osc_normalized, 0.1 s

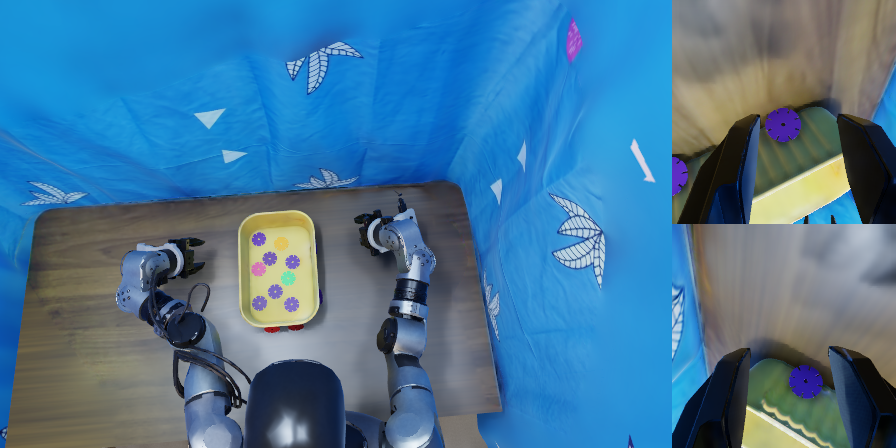R 405 -91 70, 37 40 -84, -86 -20 -47, 38. L 369 240 72, 38 -36 -85, 90 -7 43, 39. Camera 75 -44 1091, 32 0 -95, -4 -100 -1

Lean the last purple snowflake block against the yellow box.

[0.000, 0.000, 0.000, 0.000, 0.000, 0.000, 0.07, 0.000, 0.007, 0.002, 0.000, 0.000, 0.000, 0.07]
